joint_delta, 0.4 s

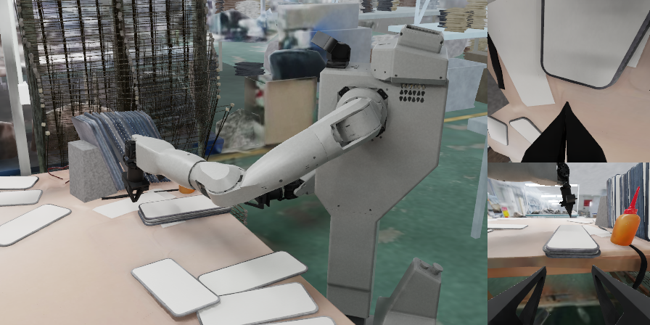R joints 3 -50 46 115 -30 15 -10, 440 -65 24, 76 65 0, 65 -76 1, 74. L joints 60 32 -58 -65 -29 -14 80, 765 197 82, 17 -12 -98, -76 62 -21, 0. Torso joints -379. Base. Head 25 57. Camera -170 1828 895, 29 -89 -34, -95 -31 0

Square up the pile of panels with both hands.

R502498499502499504499501 L501500500499500500501500 B500500500
